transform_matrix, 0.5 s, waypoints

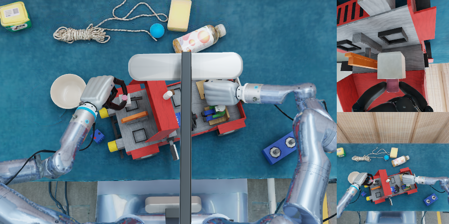R 450 -143 74, 21 -16 -96, -18 96 -20, 6, tips -26 101 103, -49 107 128, -53 87 95, -55 85 65, -70 83 53. L 390 142 160, -7 -84 -54, 100 -9 2, 16, tips 19 102 111, 43 111 135, 38 76 82, 48 75 63, 62 70 51. Camera 49 14 1346, 25 0 -97, 0 -100 0
right matrix: -0.960 -0.181 0.213 0.450 -0.217 0.963 -0.161 -0.143 -0.176 -0.201 -0.964 0.074; gripper: 0.006; thumb: -0.026 0.101 0.103; index: -0.049 0.107 0.128; middle: -0.053 0.087 0.095; ring: -0.055 0.085 0.065; little: -0.070 0.083 0.053
left matrix: 0.064 0.995 -0.070 0.390 0.536 -0.094 -0.839 0.142 -0.842 0.016 -0.539 0.160; gripper: 0.016; thumb: 0.019 0.102 0.111; index: 0.043 0.111 0.135; middle: 0.038 0.076 0.082; ring: 0.048 0.075 0.063; little: 0.062 0.070 0.051

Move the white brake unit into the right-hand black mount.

right gripper: 0.000; index: -0.048 0.107 0.128
left matrix: 0.003 1.000 0.001 0.392 0.510 -0.001 -0.860 0.134 -0.860 0.003 -0.510 0.143; gripper: 0.000
